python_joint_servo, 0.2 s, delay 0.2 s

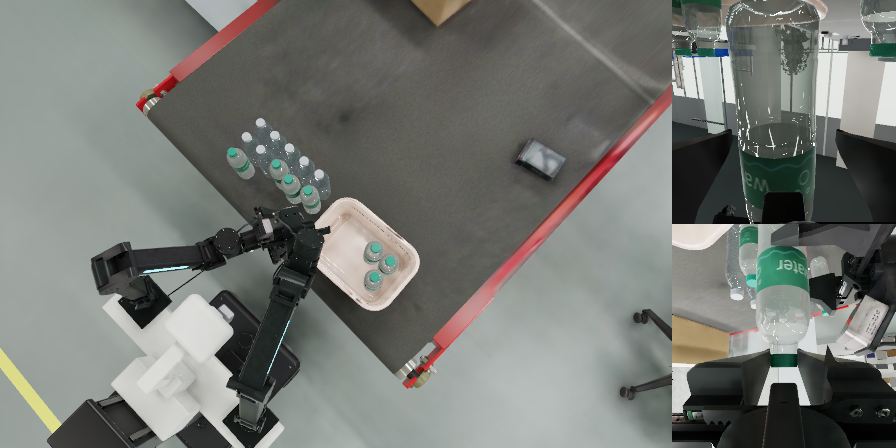R joints 22 114 125 -50 -30 -22, 460 37 372, 42 71 -57, -85 52 3, 28. L joints -24 96 46 48 1 1, 455 46 265, 91 -41 -7, 42 91 -1, 83. Camera 345 -237 1488, 16 16 -97, 71 -71 0
right.servo_j([0.390, 1.989, 2.185, -0.875, -0.516, -0.376])
right.gripper.move(0.028)
left.servo_j([-0.415, 1.677, 0.806, 0.832, 0.015, 0.022])
left.gripper.move(0.083)

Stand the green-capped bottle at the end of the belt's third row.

right.servo_j([0.389, 1.968, 2.181, -0.837, -0.549, -0.385])
right.gripper.move(0.000)
left.servo_j([-0.421, 1.677, 0.811, 0.829, 0.000, 0.029])
left.gripper.move(0.084)
